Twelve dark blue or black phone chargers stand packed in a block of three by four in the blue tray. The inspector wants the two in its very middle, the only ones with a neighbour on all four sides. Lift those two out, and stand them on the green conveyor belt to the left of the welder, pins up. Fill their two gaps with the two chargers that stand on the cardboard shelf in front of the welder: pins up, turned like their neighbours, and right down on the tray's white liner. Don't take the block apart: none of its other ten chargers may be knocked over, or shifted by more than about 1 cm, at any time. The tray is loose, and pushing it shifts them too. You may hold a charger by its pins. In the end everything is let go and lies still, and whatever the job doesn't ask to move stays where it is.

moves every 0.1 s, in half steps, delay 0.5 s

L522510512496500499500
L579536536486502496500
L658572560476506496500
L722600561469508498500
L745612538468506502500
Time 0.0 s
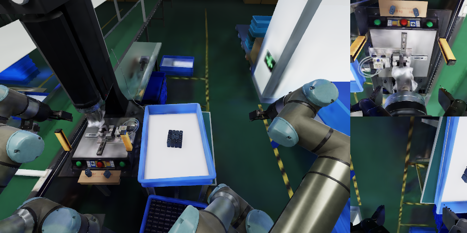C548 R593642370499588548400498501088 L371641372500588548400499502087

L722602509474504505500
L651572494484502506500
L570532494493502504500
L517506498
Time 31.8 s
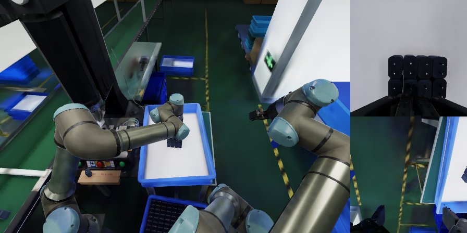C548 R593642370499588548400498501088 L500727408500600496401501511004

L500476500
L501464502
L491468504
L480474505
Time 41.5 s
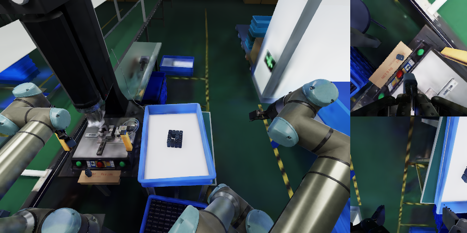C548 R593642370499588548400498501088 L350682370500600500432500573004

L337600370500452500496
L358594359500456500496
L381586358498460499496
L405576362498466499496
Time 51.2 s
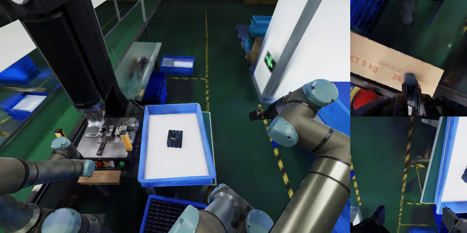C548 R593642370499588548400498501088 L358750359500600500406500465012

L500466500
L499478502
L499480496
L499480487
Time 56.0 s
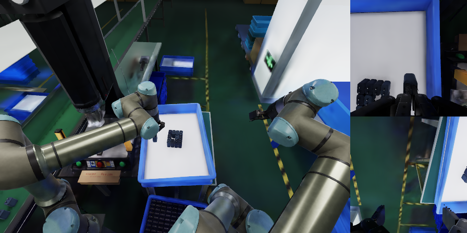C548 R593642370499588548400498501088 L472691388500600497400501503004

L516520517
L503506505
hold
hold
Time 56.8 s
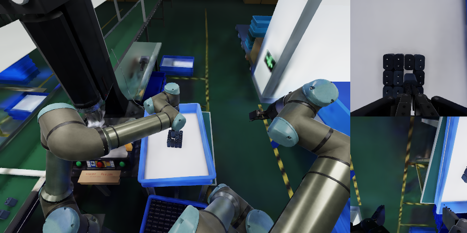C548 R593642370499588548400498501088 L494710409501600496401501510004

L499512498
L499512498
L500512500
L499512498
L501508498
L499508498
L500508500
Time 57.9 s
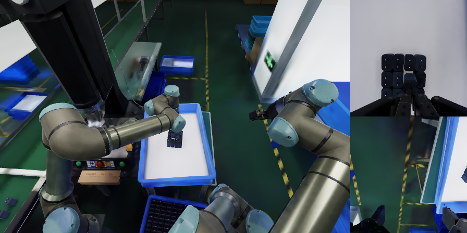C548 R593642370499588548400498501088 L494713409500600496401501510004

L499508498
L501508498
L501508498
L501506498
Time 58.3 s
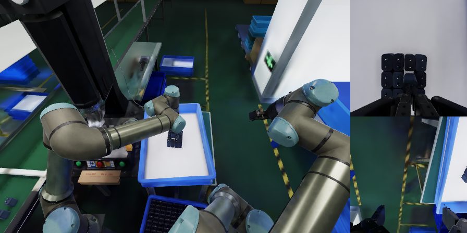C548 R593642370499588548400498501088 L494714409501600496401501510004

L501506498
L499506498
L499508498
L499508498
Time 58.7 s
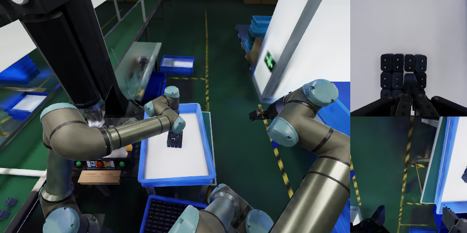C548 R593642370499588548400498501088 L494715409501600496401501510004

L501508498
L501506498
L501504498
hold
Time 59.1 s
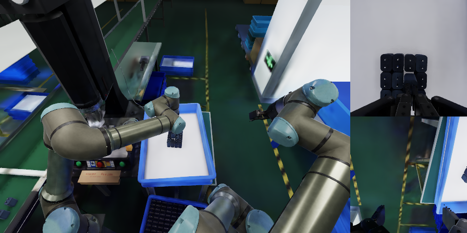C548 R593642370499588548400498501088 L494716409501600496401501510004

hold
hold
L501512498
L501522498
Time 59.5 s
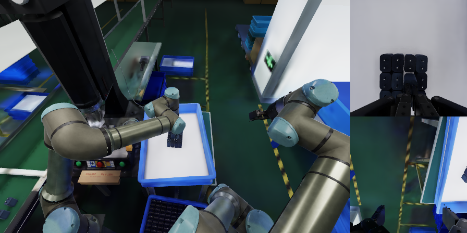C548 R593642370499588548400498501088 L494717409501600496401501510004

L500528500
L500524500
L500522500
L498522499
L498520499
L500518500
L500514500
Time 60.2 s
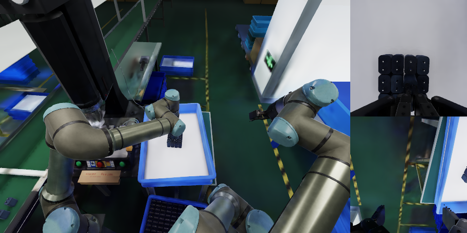C548 R593642370499588548400498501088 L494720409500600496401501510004

L500512500
L500506500
L500504500
hold
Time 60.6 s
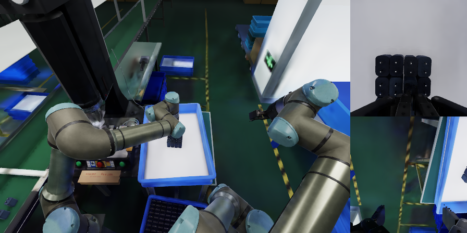C548 R593642370499588548400498501088 L494725409500600496401501510004

L500502500
hold
hold
L500500500502502501514
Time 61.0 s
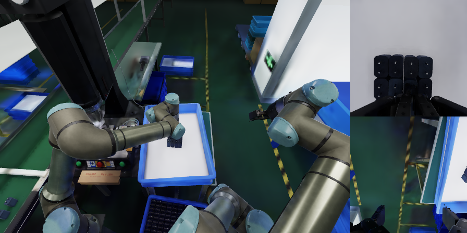C548 R593642370499588548400498501088 L494726408500600496401501510004

L500500500502502501506
L500500500500502500506
L500498500500500500495
L500486500
L499476502
L501466502
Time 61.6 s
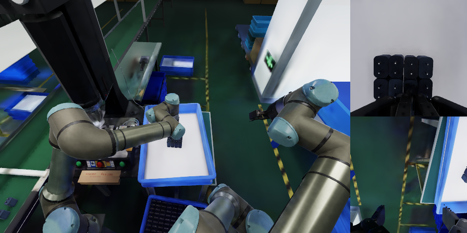C548 R593642370499588548400498501088 L494727408500600496401501510009

L501464502
L501464502
L499464502500500500540
L501466502501500498540
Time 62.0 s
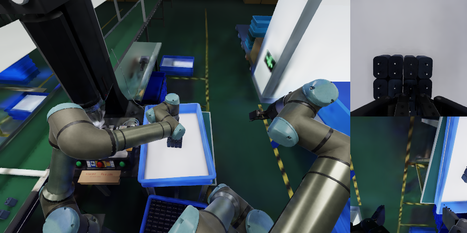C548 R593642370499588548400498501088 L494725408500600496401500511010

L499466502501500498540
L501466502500500500540
L501464502500500500540
L501476502500500500539
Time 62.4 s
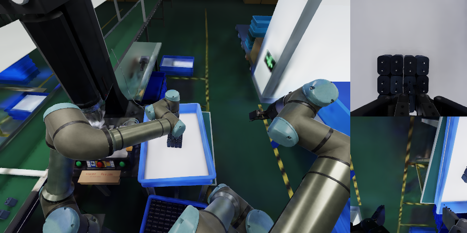C548 R593642370499588548400498501088 L494719408500600496401500511011

L500488500500500500527
L499498502500500500515
hold
hold
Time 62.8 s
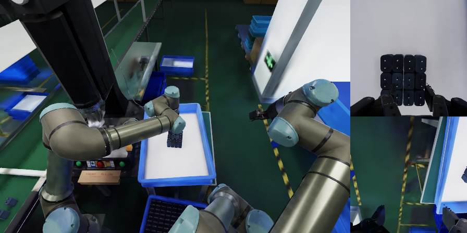C548 R593642370499588548400498501088 L494713409500600496401500511060

hold
L501470490502500501500
L500412471506500500500
L500386463508500500500
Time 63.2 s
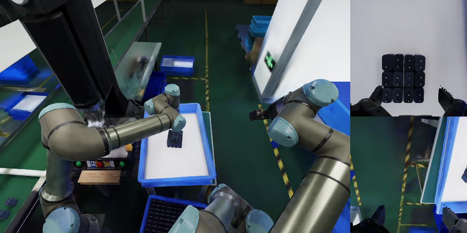C548 R593642370499588548400498501088 L494711409500600496401501510087

L501422475506500500500
L502476492
hold
hold
hold
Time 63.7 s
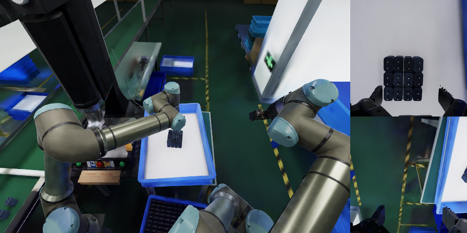C548 R593642370499588548400498501088 L494700405500600499401500510087

hold
hold
hold
hold
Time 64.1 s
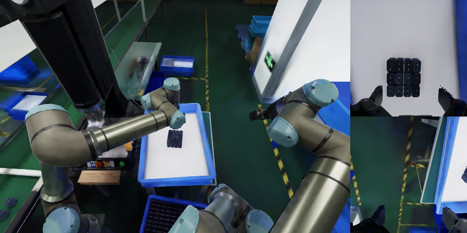C548 R593642370499588548400498501088 L494697404500600500401500510087

hold
hold
hold
hold
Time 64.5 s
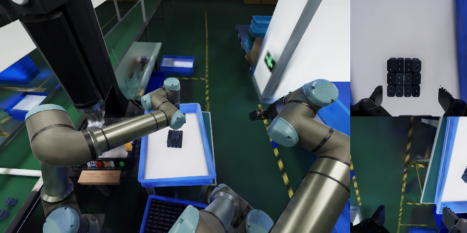C548 R593642370499588548400498501088 L494697404500600500401500510087

hold
hold
hold
hold
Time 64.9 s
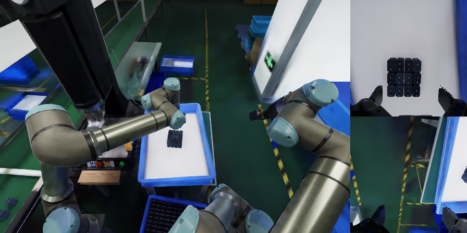C548 R593642370499588548400498501088 L494697404500600500401500510087

done
